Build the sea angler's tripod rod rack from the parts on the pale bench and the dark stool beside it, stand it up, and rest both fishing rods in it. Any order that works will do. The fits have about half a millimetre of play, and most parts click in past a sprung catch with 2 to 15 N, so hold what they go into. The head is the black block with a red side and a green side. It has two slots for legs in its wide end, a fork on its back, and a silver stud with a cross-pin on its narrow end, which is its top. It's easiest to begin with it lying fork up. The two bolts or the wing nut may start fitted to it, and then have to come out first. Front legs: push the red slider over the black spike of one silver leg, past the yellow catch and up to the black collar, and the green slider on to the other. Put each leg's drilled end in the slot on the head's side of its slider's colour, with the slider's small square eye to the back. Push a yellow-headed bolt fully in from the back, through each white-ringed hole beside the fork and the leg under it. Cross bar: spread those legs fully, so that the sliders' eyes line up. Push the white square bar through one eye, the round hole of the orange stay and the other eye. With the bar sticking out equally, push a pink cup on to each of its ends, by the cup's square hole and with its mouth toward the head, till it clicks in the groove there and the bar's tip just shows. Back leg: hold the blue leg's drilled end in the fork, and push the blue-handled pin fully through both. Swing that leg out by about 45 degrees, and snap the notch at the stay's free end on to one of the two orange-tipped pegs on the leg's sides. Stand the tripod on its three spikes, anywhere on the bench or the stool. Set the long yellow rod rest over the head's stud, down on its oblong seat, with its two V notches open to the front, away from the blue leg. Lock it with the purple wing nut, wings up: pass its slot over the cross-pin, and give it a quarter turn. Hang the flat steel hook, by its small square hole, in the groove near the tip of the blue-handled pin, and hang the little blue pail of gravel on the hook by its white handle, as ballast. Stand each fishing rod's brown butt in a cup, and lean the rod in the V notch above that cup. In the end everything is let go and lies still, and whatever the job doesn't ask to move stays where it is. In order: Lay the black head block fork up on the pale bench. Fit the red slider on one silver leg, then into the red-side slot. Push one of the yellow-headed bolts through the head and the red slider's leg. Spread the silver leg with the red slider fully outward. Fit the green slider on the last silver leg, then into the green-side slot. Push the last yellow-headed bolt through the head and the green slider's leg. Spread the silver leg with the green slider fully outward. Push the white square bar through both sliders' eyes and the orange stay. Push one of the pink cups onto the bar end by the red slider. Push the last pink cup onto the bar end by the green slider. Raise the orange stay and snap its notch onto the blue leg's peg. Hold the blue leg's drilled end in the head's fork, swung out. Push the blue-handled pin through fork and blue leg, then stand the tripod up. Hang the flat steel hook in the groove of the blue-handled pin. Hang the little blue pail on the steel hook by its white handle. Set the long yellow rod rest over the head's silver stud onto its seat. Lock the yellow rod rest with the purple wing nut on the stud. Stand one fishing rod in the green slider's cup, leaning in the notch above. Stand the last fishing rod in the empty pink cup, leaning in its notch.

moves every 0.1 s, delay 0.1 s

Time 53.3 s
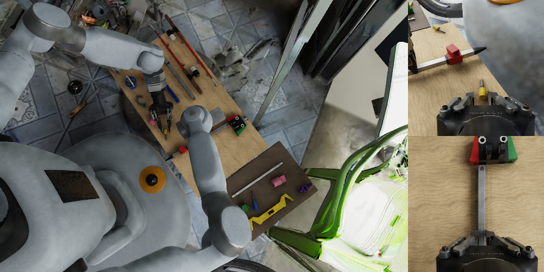C578 R501815314504600503552500415012e515706230 L466816320512570430401501485025e394699364

L500500500500500501475
L501500500500500500485
L501500500500500500488
L501500500500500500488
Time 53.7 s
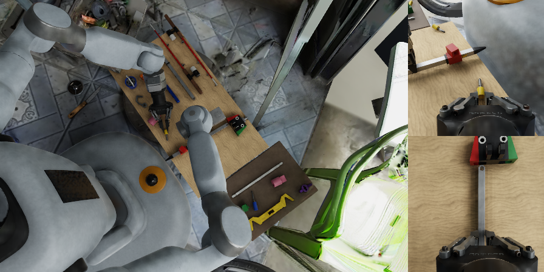C578 R501815314504600503552500415012e515706230 L466816320511570430401500485012e393698365

L501499500500500500488
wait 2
L501486501501500499490
L502472502501501498490
L508472506505504494490
L513480507508508490490
L515483506510509489490
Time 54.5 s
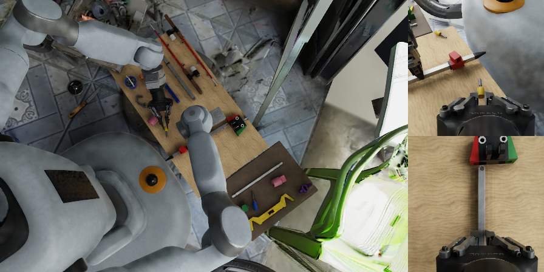C578 R501815314504600503552500415012e515706230 L468808323512575435401508491012e389693367

L516485508512507488490
L517485508513506488490e485490504
L516485507513506488490
L517484506512506487490
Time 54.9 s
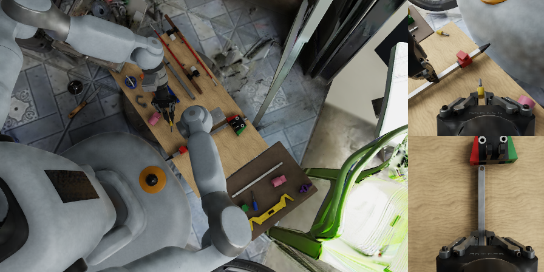C578 R501815314504600503552500415012e515706230 L475803328520584449403526504012e385688369

L515486506512507487490
L516486507512507487490
L516486506511507487490
L517488506510508486490
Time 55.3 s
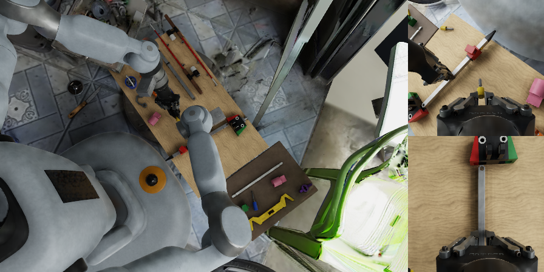C578 R501815314504600503552500415012e515706230 L481799331532587462411541519012e380685370

L517490505510509486490
L515492504509509487490
L515494502508510487490
L514496502508511488490e496506498
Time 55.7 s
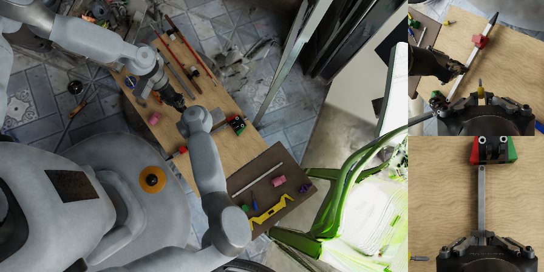C578 R501815314504600503552500415012e515706230 L489795334545583469425555538012e378685370

L514498502507511489490e498507497
L516497502506512488490
L517497503507513488490
L516498503507513490490
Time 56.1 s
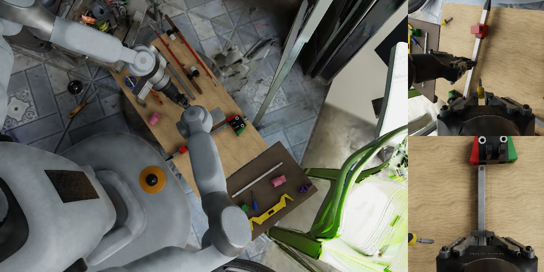C578 R501815314504600503552500415012e515706230 L496793335554578469445561557012e379686369

L516498503506514490490
L518497505506515491490
L517498507506514492490
L519497506506515492490
